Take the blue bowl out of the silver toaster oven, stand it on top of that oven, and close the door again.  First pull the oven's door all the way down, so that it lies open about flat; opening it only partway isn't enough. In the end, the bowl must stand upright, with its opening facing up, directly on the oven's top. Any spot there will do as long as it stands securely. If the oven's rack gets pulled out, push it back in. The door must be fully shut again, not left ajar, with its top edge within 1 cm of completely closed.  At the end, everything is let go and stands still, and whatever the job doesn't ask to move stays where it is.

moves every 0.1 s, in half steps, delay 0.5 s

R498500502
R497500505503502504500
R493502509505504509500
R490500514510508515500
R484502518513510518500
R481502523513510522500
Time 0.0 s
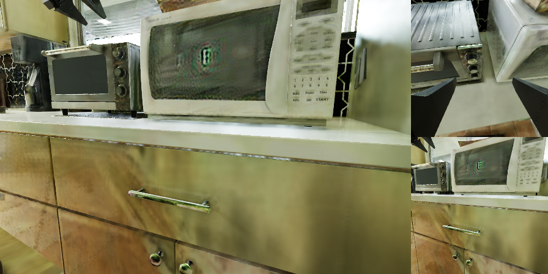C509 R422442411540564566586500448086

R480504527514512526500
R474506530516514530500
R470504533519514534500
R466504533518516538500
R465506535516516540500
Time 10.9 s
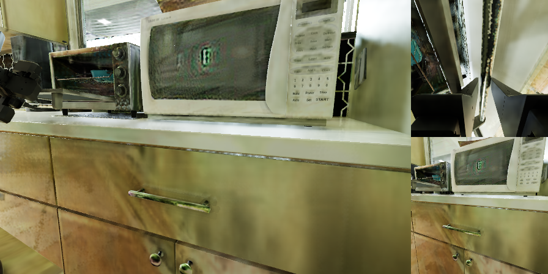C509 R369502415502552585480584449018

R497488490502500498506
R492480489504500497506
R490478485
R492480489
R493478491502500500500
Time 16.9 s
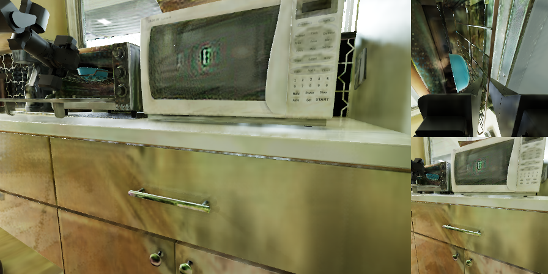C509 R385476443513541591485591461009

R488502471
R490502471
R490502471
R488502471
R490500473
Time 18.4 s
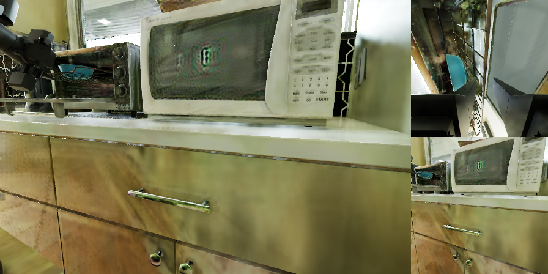C509 R378478426513542590485590460024

R500494484
R497492482
R495494482
R498496484
R498496488
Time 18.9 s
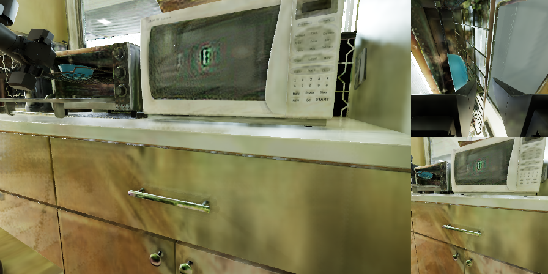C509 R378477426513541590485591461023

R499486492498494486506
R499474494496488470506
R500470498495486466509
R502470500495488468505
R502474500497492476500
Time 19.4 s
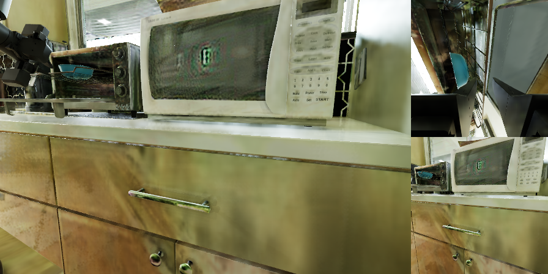C509 R378475423513541590485591461024

R500486500498496488500
R500496500
hold
hold
hold
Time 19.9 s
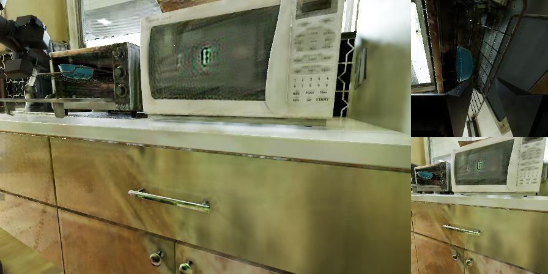C509 R378469422512542590509590457034

R500498502500498498500
R501496508497496490500
R503488518493492481500
R506486525490488471500
R507482533487484464500
R510484539484480458500
R510484545483478454500
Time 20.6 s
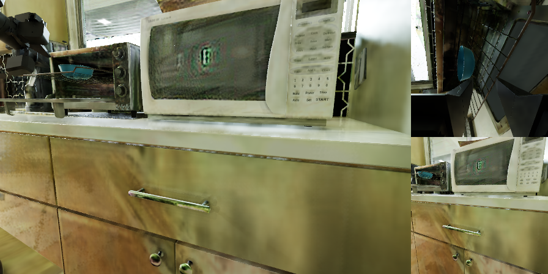C509 R378468422513542590514589457034

R515484546483476452500
R515484546481474450500
R519486546481476450500
R517490546481476454500
R516494542482476458500
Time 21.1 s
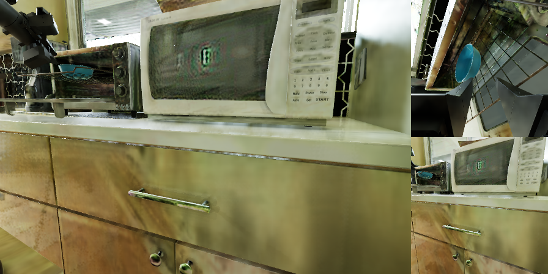C509 R380464430513547587543576452034

R515494536485476464500
R512496531488480469500
R509498523491486479500
R504500514494492489500
R503500506497496494500
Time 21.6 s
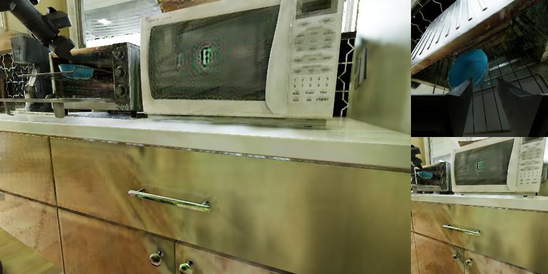C509 R383461442515555582579544456034

hold
hold
hold
hold
hold
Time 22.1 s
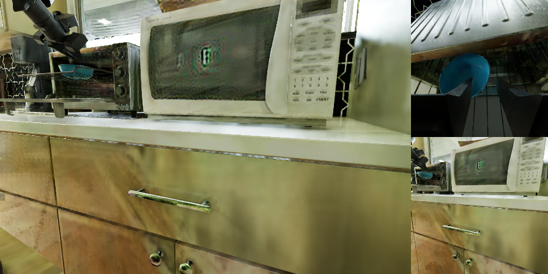C509 R386461447515559579591524465034

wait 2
R503508508
R508516515
R511524519
R511522519
R511520519
R507520519
R505520523
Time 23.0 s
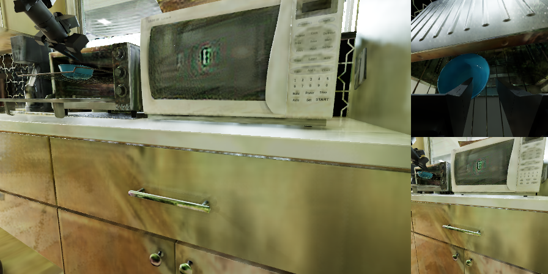C509 R387462448515559579591523465034

R506516525
R503516524
R505518523
R504514516
R501504506500500500491
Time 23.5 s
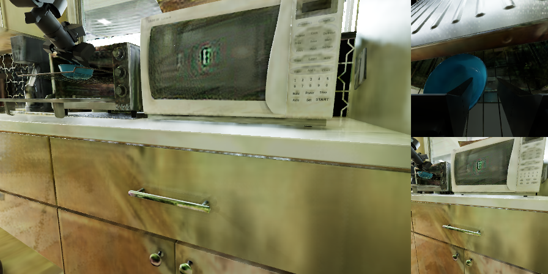C509 R389467453515560579591523465034

R500502500500500500491
R500502500500500500484
R500502500498500500485
R500502500498500500489
R500502500500500500494
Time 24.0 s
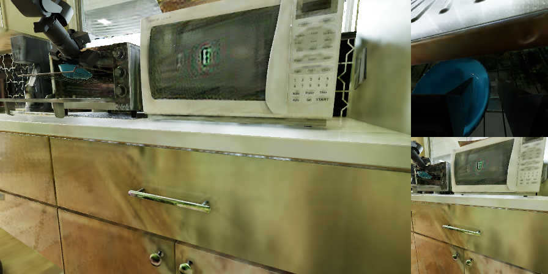C509 R390471458515560579591523465030

R500500500500500502495
R500504498498500500495
R497490494
R497480490
R496476488
